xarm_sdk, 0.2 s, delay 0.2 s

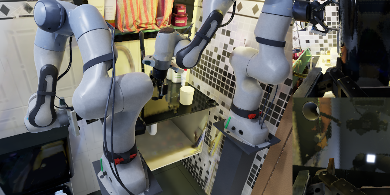R 304 2 296, 17 4 -98, -98 -2 -17, 88. L 345 276 265, 3 -100 0, -1 0 -100, 64. Camera -545 455 836, 78 -37 -51, -42 -91 0
right.set_servo_cartesian([304.2, 1.6, 296.1, -170.0, 1.9, -88.5])
right.set_gripper_position(850)
left.set_servo_cartesian([344.8, 275.9, 265.1, -90.2, -0.4, -178.3])
left.set_gripper_position(614)

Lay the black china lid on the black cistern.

right.set_servo_cartesian([304.2, 1.6, 296.1, -170.0, 1.9, -88.4])
left.set_servo_cartesian([368.5, 352.1, 261.8, -90.0, -0.3, -163.1])
left.set_gripper_position(236)
